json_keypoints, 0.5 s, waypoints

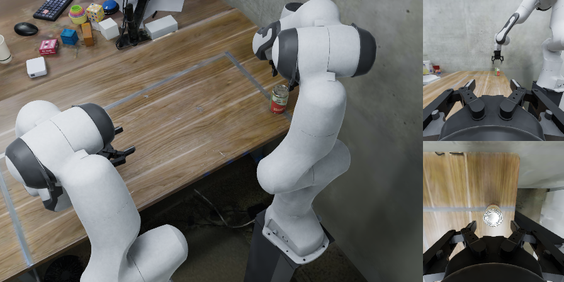R 399 -528 149, 0 0 -100, -100 0 0, 85. L 454 78 179, 0 -100 0, -100 0 0, 85. Camera -365 275 1264, 49 -32 -81, -54 -84 0
{"right": {"points": [399.8, -527.3, 269.0, 451.6, -527.6, 148.7, 346.7, -527.5, 149.2]}, "left": {"points": [453.8, 198.4, 179.1, 401.1, 78.6, 179.4, 505.9, 78.3, 179.4]}}

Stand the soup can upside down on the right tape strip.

{"done": true}
